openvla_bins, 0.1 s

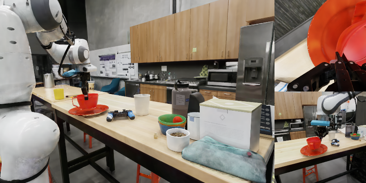R -312 40 998, 2 96 26, -17 -26 95, 3. Camera 294, -4 -99 -15

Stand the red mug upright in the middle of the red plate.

128 128 128 128 128 128 1
